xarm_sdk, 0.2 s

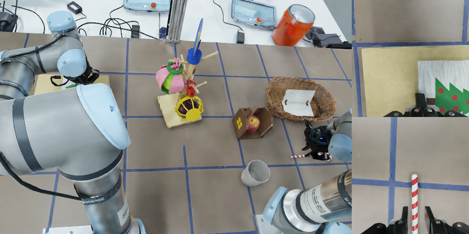R 353 -516 51, 0 0 -100, 100 7 0, 25. L 625 390 116, 0 -8 -100, -2 100 -8, 0. Camera 1 199 954, 49 -16 -86, -8 -99 14
right.set_servo_cartesian([352.5, -516.4, 50.6, 180.0, -0.2, 93.7])
right.set_gripper_position(243)
left.set_servo_cartesian([624.7, 390.2, 115.6, -175.4, -0.1, -178.9])
left.set_gripper_position(2)

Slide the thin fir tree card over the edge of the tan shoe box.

right.set_servo_cartesian([352.7, -516.6, 50.8, 179.9, -0.2, 93.7])
right.set_gripper_position(249)
left.set_servo_cartesian([623.2, 405.6, 115.4, -175.4, -0.3, -178.8])
left.set_gripper_position(0)
